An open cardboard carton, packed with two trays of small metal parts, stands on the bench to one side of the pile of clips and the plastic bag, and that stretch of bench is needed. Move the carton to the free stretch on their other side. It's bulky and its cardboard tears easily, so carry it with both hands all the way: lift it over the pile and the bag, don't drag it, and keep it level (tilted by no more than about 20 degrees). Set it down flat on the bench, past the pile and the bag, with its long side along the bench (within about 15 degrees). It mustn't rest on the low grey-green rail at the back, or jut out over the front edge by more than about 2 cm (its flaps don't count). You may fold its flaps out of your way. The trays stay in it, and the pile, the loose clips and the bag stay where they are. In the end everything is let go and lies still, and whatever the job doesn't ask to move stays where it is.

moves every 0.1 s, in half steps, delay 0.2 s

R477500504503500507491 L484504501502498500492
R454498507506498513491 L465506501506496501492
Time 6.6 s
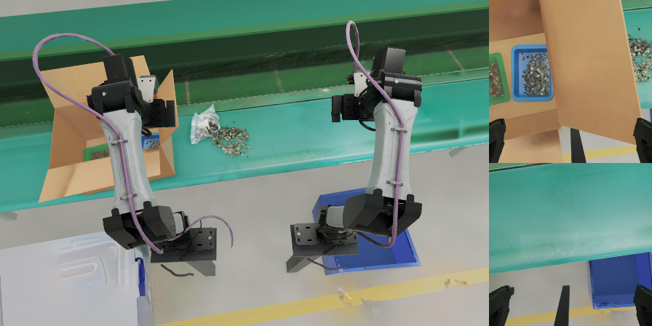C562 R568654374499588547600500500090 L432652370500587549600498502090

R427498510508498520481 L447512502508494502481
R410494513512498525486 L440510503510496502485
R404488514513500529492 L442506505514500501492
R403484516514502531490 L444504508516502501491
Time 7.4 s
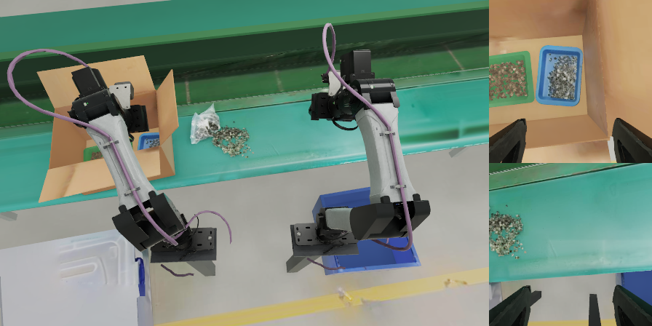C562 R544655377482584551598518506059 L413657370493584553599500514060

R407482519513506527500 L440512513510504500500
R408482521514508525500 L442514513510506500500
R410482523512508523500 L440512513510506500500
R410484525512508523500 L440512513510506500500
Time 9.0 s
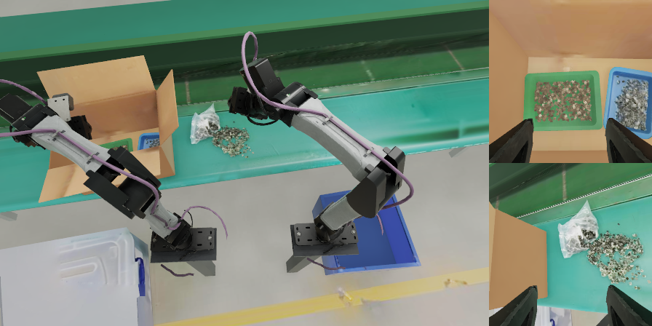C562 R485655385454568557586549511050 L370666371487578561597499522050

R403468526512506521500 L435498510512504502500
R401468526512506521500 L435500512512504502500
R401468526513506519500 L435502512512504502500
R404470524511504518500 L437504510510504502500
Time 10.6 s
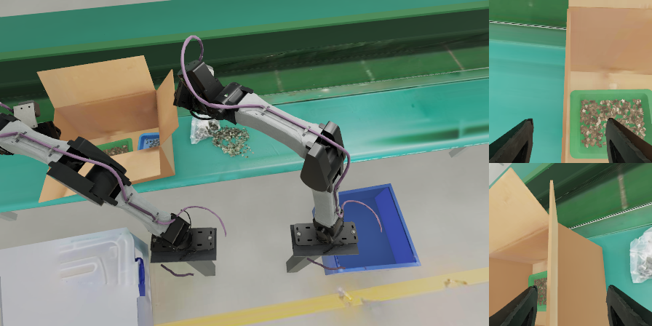C562 R448655392445557561578561513050 L344674373484575564597499525050

R481482504505502507500 L493494505506504501500
R485482503505502507500 L495494503506504499500
R487482504505502505500 L497494504506504499500
R487484504505502505500 L497494504506504499500
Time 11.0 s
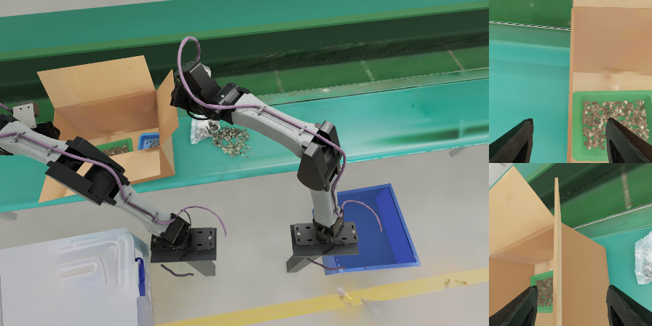C562 R447655392444557561577562513050 L343674373484575564597500525050

R487484504505502505500 L497496504506504499500
R489486502505502505500 L499498504
R491492502
R495496503
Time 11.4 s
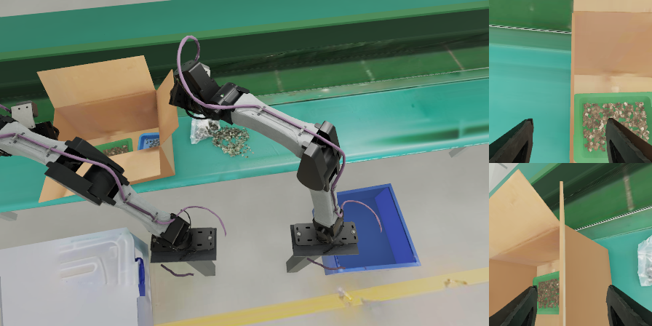C562 R446654392444555562577563513050 L342674373484573566597499524050

hold
hold
hold
hold
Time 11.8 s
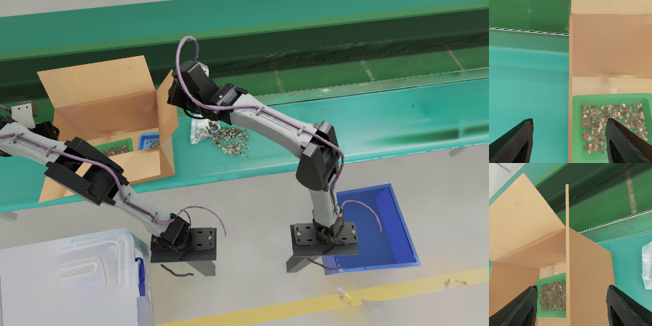C562 R445653392444554563576563514050 L343673374485573567597498523050

R490508498 L500512500
R478516498500500502500 L502526502
R472526499 L502540502
R472530499 L506552503
R482520501 L506538503
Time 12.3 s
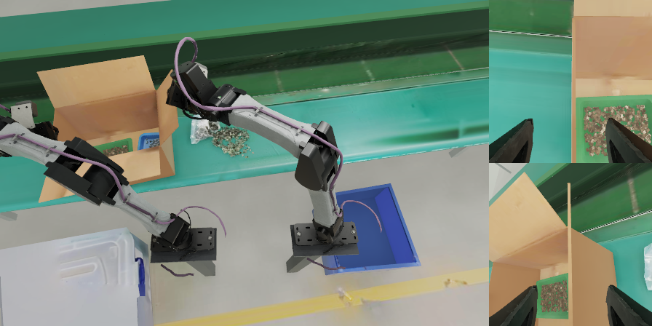C562 R443654392444553563576564514050 L342675374484572568597499523050

R487514502 L503530505
R489512502 L503528505
R492510500 L507526503
R490514500500500500495 L509528504496500497495
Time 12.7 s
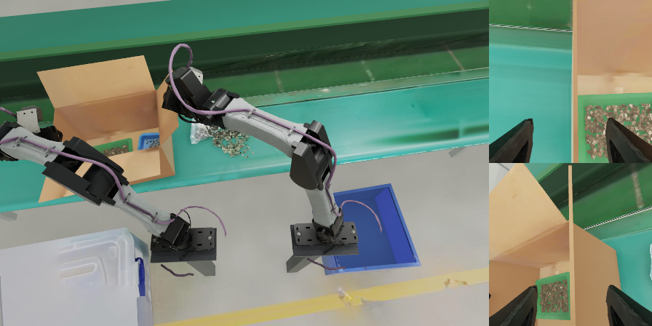C562 R440658392443553563576564514050 L342679374484572568597499523050

R490516500500500500495 L509528506496498497495
R492514500 L509526504
R492518500498500500494 L508530502497498495494
R492520500498500500494 L508530502497498495494
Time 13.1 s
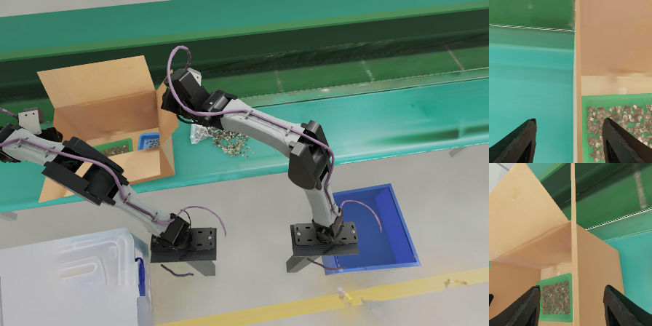C562 R438659393443552563575565514046 L341682374484572568597500523046

R490520500498500498491 L507530503497498495492
R490520500498498498494 L510534502497498495494
R492516498498498498462 L510530502495498495462
R494516497498498498465 L510526502495498495465
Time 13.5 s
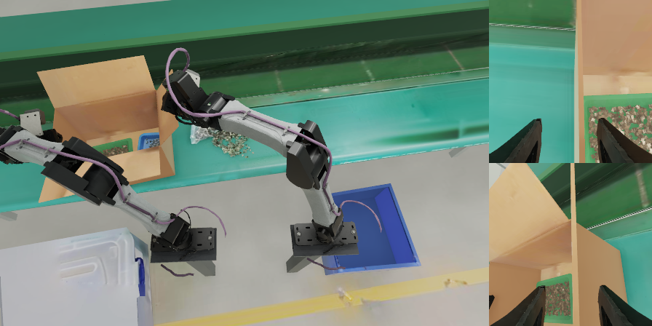C562 R437660393443552563575565514037 L341683375483571568597501523037

R494516497498498498486 L508520502497498495487
R494520497 L504520499494496497500
R494518497 L504520499494496497500
R494518497 L504520499494496497500
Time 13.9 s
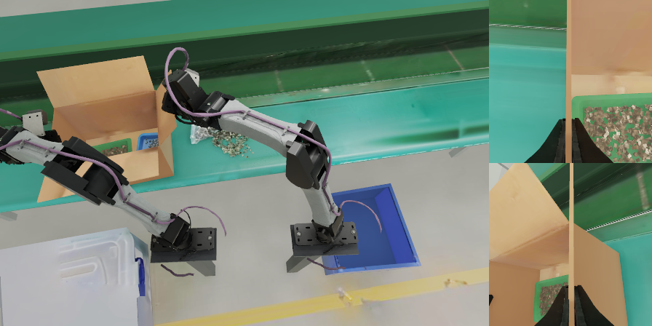C562 R437660393443552564575564515003 L342684375485571569598500522003

R494518497 L503520496494496497498
R494518497 L503520496494496497498
R494518497 L503520496494496497498
R494518497 L503520496494496497498
R494518497 L503520496494496497498
R494518497 L503520496494496497498
R494518497 L503520496494496497498
R494518497 L503520496494496497498
R498492500 L502494498498498498498
R500468500500500500498 L500466500500500500498
R502440500 L500436500
R502412498501500504498 L500408500
R507388497503498507498 L506382501
R511366496506498509498 L512364500506498501498
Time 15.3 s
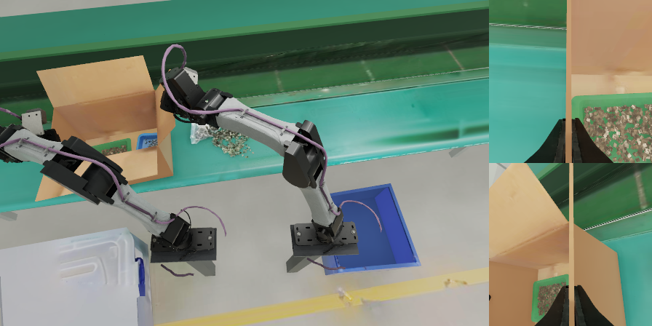C562 R436659394445555563577563513003 L341683376486573567598500521003

R517382497508498510498 L516388501511498498498
R519412497509498508498 L520422502509498496498
R517438497507498507498 L520454502509500494498
R515444499507498507498 L516460503509498496498
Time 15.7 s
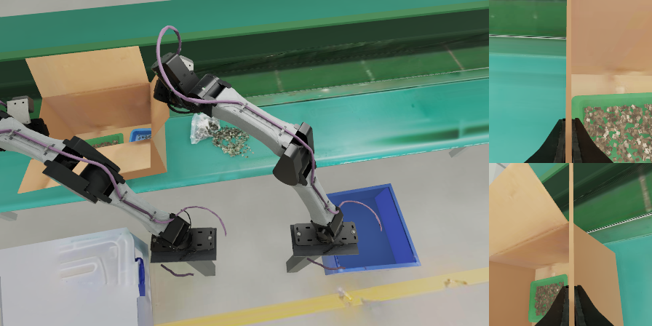C562 R435649394444555562576563512003 L340671375484573566598503521003

R512442500509498508498 L515454505511498496498
R512440502511498508498 L513448507513498498498
R510442502511498508498 L511448506513498498498
R507448503511498508498 L509452508512498500498
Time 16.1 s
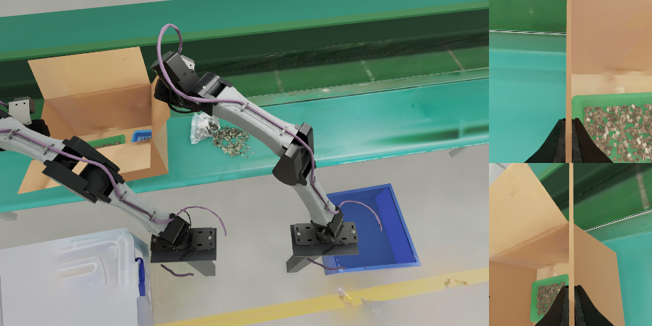C562 R436648393445557561577563511003 L341671375486575565598501520003

R508458502509498506498 L511464506511498498498
R506468499507498505498 L509474504508498500498
R507472497505498505498 L510476502506498499498
R505474497505498505498 L510480502
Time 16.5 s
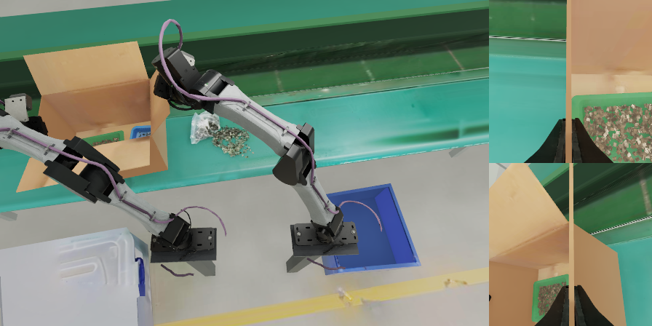C562 R436645394444554562576564513003 L341668376485573567598501521003

R505482497 L508488502
R501494496
R496504497 L500510500
R493510497 L498512498
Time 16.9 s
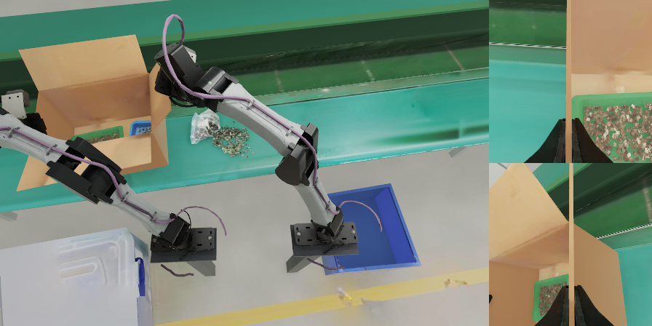C562 R438641394443551564575565515003 L342664376485571569598500522003

R493512497 L496512497
R493512497 L498512498
R494510497 L498512498
R494508497 L498512498
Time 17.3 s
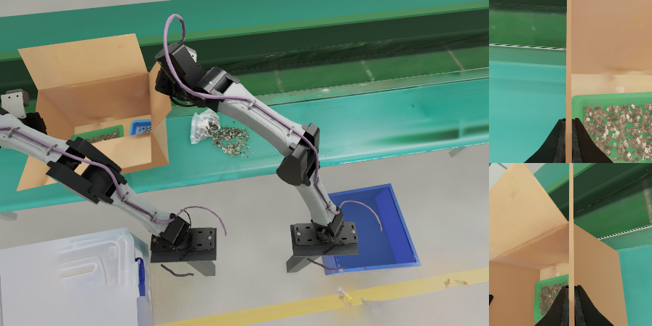C562 R438641394442551564574565515003 L342664376484570569598500522003

R496508497 L500512498
R496506497 L500512498
R496506497 L500512498
R496506497 L500510498
R496506497 L500510498
R496504497 L500508498
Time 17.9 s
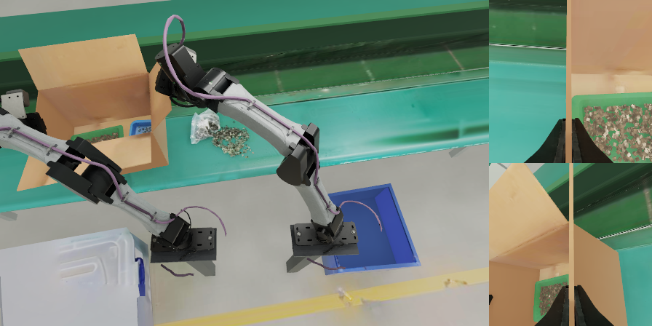C562 R438641394442551564574565515003 L342664376484571569598500522003

R496504497 L498508498
R496504499 L498506498
R496502499 L498506500
R496502499 L498506500
L498504500
R512492502499500504498 L510494502
R528482503498502508498 L522484504500502502498
R554466506500502510498 L544472506499504504498
R580442509502504513498 L562456508
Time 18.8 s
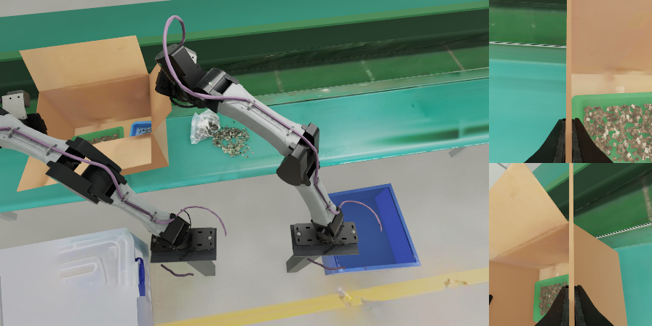C562 R438643393442552563574565514003 L342665375484572568598501522003

R584430510506502513498 L567440511503502507498
R590418509510502510498 L573426514506502513498
R591418511513502507498 L575428512507502518498
R595424514511502504498 L575438512506502520498
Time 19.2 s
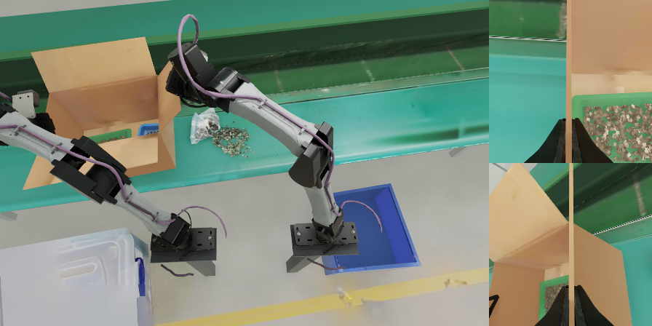C562 R446641393442552562573568510003 L349665376488574566598499520003

R573438512511502506498 L551450510504504519498
R575440512512502502498 L552454516504504521498
R581438513513504498498 L555458519505506525498
R597438516514504492498 L570460519505506527498
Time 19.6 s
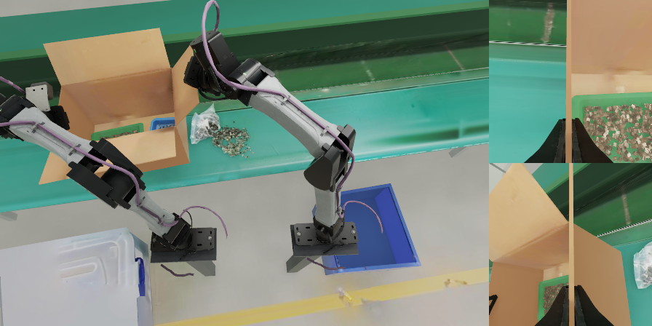C562 R458635394443553563574567511003 L361660378488573567598499520003

R579438511515504499498 L552458516505506527498
R582432510517504497498 L551454520508506530498
R586432510517504495498 L552456524510506532498
R599440513518504489498 L564462527509506536498
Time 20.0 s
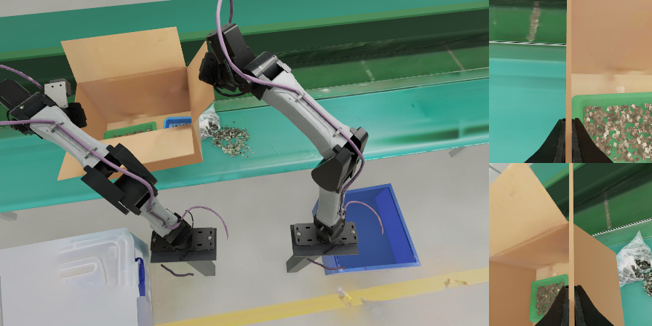C562 R468634395447557564579561511003 L373659379488574567598499519003

R580438509517504495498 L540460524507508536498
R578436507517504497498 L538456526512506535498
R578438509517504497498 L538454526512506535498
R590446511516504491498 L552460526511504537498
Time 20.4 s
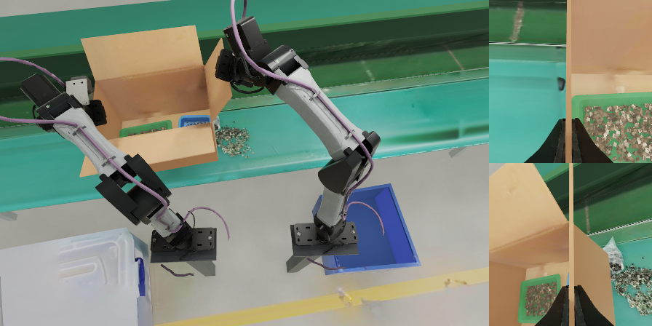C562 R480632396454560565584553511003 L386659381488574567598499518003

R572446506515502497498 L534458525511504537498
R573442504517502497498 L534456527516504534498
R576442506517502497498 L535452529518504534498
R586448508518502493498 L549452532518502536498
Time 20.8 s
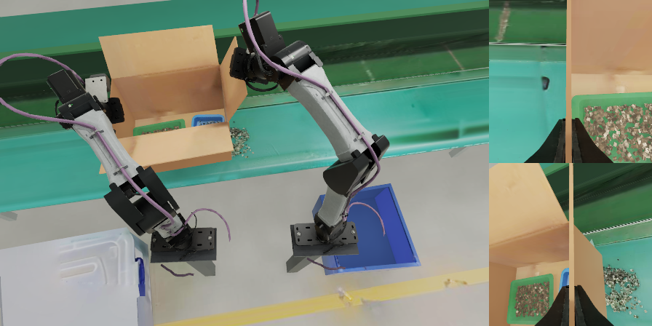C562 R490632397460564565589545511003 L398659383488574566599500517003

R569450503515502499498 L531454530516502536498
R569450501515502499498 L529452530518502534498
R570454505515502497498 L530452532520502534498
R580458507514500492498 L547454533520500534498
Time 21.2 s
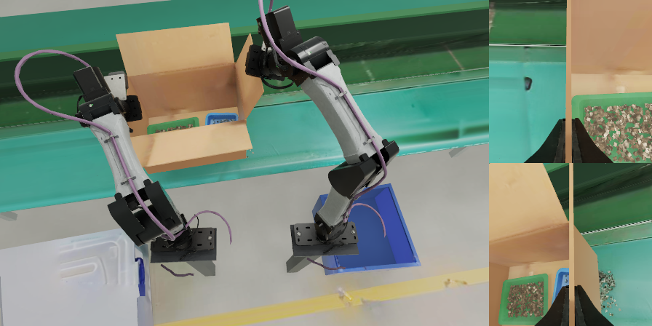C562 R501630397465566567592538511003 L411658385490574567599499516003

R563458502513500498498 L527454532518500534498
R563456500513500498498 L528450534520500532498
R567454501515500497498 L530446534522500533498
R577458503514498492498 L548446538524498533498
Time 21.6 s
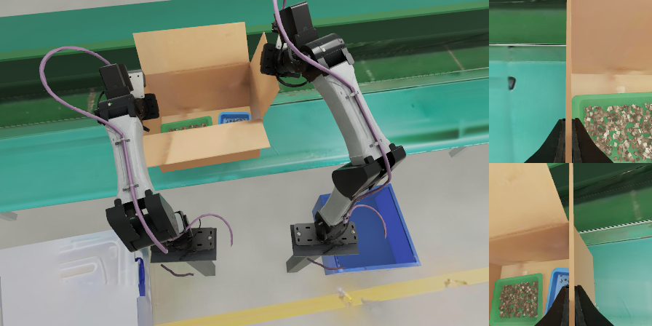C562 R510630398470568567594532510003 L421659386490574566599500515003

R560456497513498496498 L528450534523498531498
R560456495513498496498 L528450534525498531498
R562456498514500492498 L534448535525498531498
R573458500514498489498 L550448538525498531498
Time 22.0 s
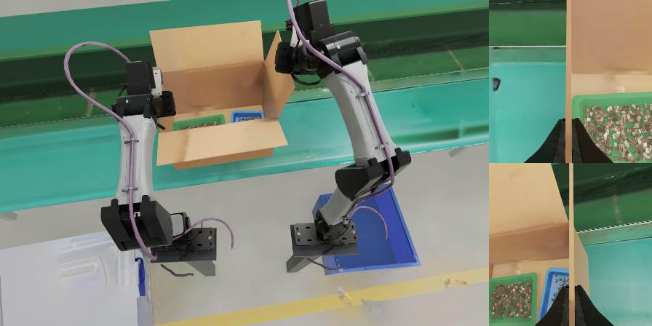C562 R520630399475569568596525510003 L433658388490574567599500515003

R556458494511498494498 L532448537525498529498
R556458494511500494498 L531448541525500529498
R562462498512500490498 L536448544525500529498
R571466501511500486498 L552448547525498531498
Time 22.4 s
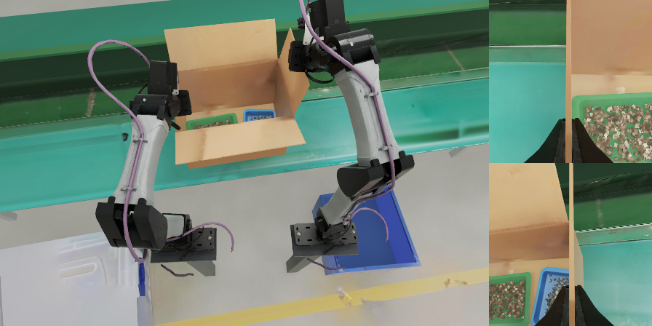C562 R529629400480570569598517511003 L444658388490573567599500515003

R555468498510500490498 L534448545523498531498
R553468498510498488498 L534450543523498531498
R555472502511498486498 L534452543523496531498
R566474505510498481498 L551454544525496531498
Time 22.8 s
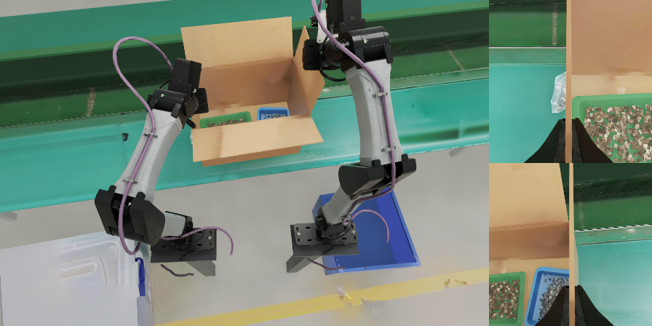C562 R540627400488571570599508510003 L456658391492573568599499513003

R553476502509498487498 L534458543523496529498
R553480502509498485498 L535462541523496529498
R554486506509496485498 L538464544523496531498
R566490508510496480498 L554466547525496531498
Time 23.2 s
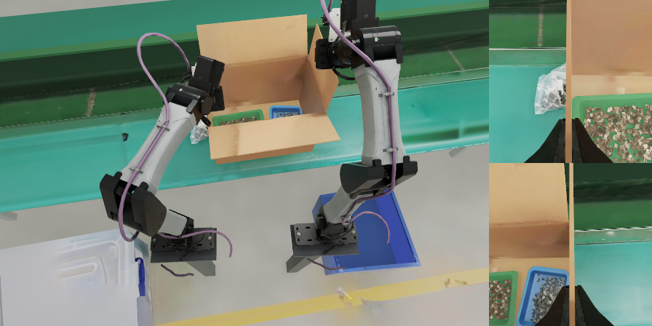C562 R548627401494571570600499509003 L466658392492573568599498513003

R551490508509496485498 L534468545525494531498
R549496507509496485498 L533474543525494531498
R553498508511494486498 L536476546527494532498
R565504512511494484498 L551480551527494532498
